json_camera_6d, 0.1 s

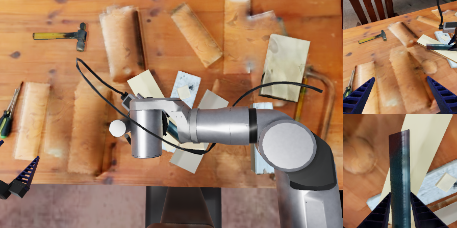R -44 13 748, -3 -8 100, 63 -78 -4, 37. L -391 96 562, 33 -70 63, 92 38 -7, 103. Camera 833, -4 -8 -100
{"right": {"position": [-0.044, 0.013, 0.748], "rotation": [-0.776, -0.627, -0.070, 0.630, -0.775, -0.041], "gripper": 0.037}, "left": {"position": [-0.391, 0.096, 0.562], "rotation": [0.195, -0.607, -0.770, 0.922, 0.380, -0.067], "gripper": 0.103}}

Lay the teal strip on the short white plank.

{"right": {"position": [-0.045, 0.013, 0.737], "rotation": [-0.776, -0.626, -0.071, 0.630, -0.776, -0.041], "gripper": 0.000}, "left": {"position": [-0.391, 0.096, 0.562], "rotation": [0.195, -0.607, -0.770, 0.922, 0.380, -0.067], "gripper": 0.103}}
